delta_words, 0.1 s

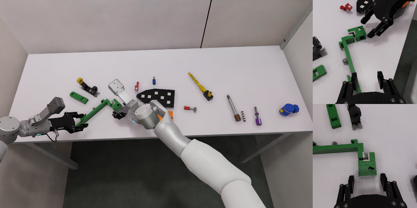R -169 832 419, -52 70 49, 69 1 72, 53. L -313 802 350, 68 61 40, 50 0 -87, 42. Camera 867, -1 88 47, 100 1 0

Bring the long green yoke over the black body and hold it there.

R left 7 down 12 away 8 tipaway 0 open 1 L tipaway 0 close 1
